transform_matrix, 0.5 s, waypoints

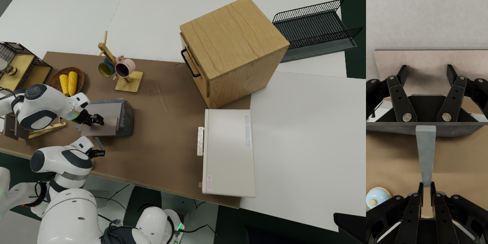R 293 -13 100, 24 5 -97, 19 -98 0, 14. L 429 49 137, 0 -1 -100, 19 -98 1, 71. Camera 255 -583 921, 30 20 -93, 20 -97 -15
right matrix: 0.951 0.192 0.243 0.293 0.187 -0.981 0.046 -0.013 0.248 0.002 -0.969 0.100; gripper: 0.014
left matrix: 0.981 0.192 0.002 0.429 0.192 -0.981 -0.007 0.049 0.001 0.008 -1.000 0.137; gripper: 0.071

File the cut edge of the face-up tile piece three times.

right matrix: 0.902 0.191 0.387 0.295 0.177 -0.982 0.073 0.071 0.393 0.003 -0.919 0.081; gripper: 0.000
left matrix: 0.981 0.192 0.003 0.429 0.192 -0.981 -0.001 0.049 0.003 0.002 -1.000 0.134; gripper: 0.070
